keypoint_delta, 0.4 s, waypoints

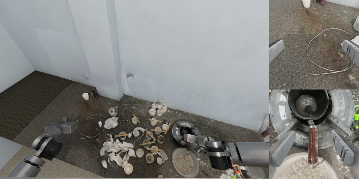R 396 811 329, 12 89 44, 97 0 -25, 46. L -444 741 422, -3 67 74, 100 2 2, 77. Base. Camera 956, 0 71 71, 100 0 0

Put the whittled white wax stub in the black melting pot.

R456516483461505469464503519 L500500500500500500500500500 B500500500
